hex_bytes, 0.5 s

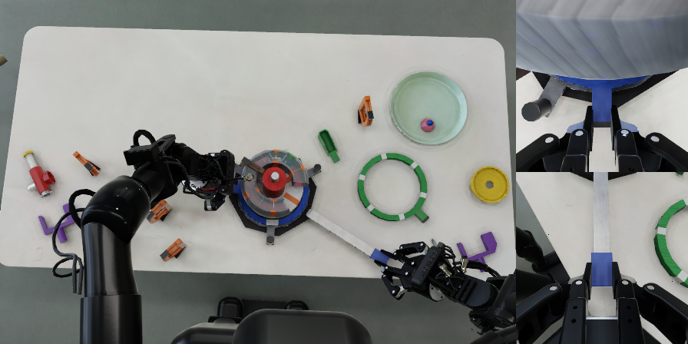R 280 1288 79, -54 76 36, 55 1 83, 24. L -76 1317 245, 34 94 -2, -5 0 -100, 18. Camera 1358, 0 98 21, 100 0 0

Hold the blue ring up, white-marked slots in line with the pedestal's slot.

800800800800800800FFF8209008028BF8575D1FFF
